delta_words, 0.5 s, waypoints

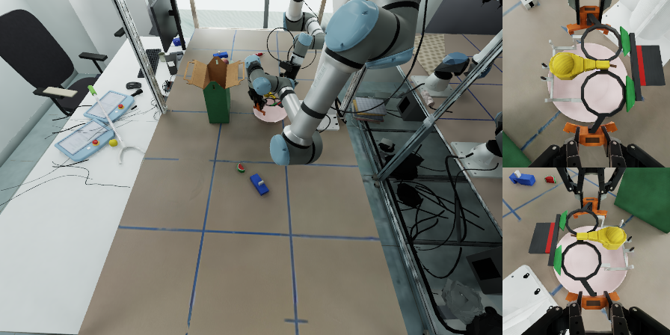R 213 873 1190, -30 91 -27, -67 0 74, 39. L 54 874 1042, 15 98 14, 67 0 -74, 39. Camera 996, 1 83 57, 100 -1 0

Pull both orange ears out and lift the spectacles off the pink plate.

R up 2 tipaway 0 open 22 L right 2 up 4 away 2 tipaway 0 close 39
